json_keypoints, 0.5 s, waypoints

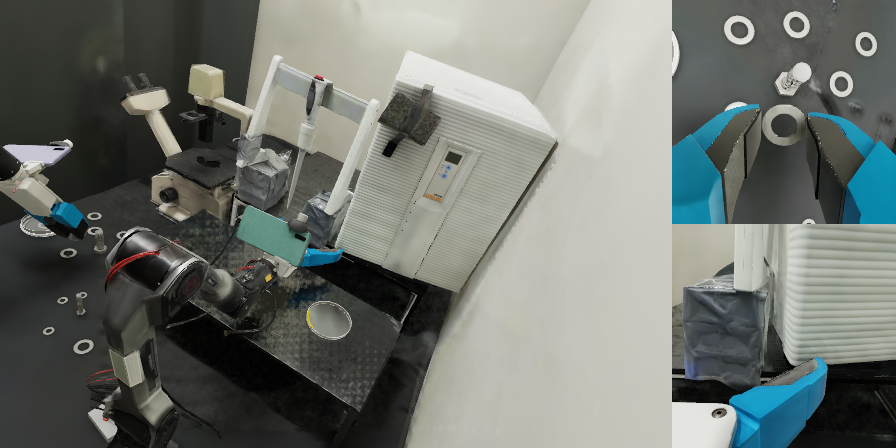R 517 -300 214, 100 -5 -6, -5 -100 1, 157. L 263 202 92, 50 -7 -86, 27 -93 23, 31. Camera -242 -525 782, 82 19 -54, 38 -88 27
{"right": {"points": [397.8, -294.2, 220.9, 521.7, -211.9, 212.7, 513.1, -388.3, 214.6]}, "left": {"points": [203.1, 210.6, 196.1, 269.8, 177.8, 98.4, 256.0, 225.8, 86.4]}}

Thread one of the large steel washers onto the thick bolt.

{"right": {"points": [397.8, -294.2, 221.0, 521.8, -211.9, 212.8, 513.1, -388.3, 214.8]}, "left": {"points": [237.0, 207.4, 190.7, 302.2, 180.0, 91.7, 291.3, 217.7, 82.3]}}
